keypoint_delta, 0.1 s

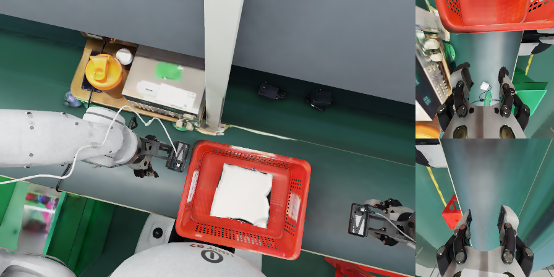R 423 725 -77, -14 99 3, 22 0 97, 59. L -136 733 71, 29 95 -10, -24 -2 -97, 60. Camera 897, 0 98 18, 100 0 0

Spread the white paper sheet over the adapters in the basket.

R500500500499500496501500505 L460494528501500498501499508
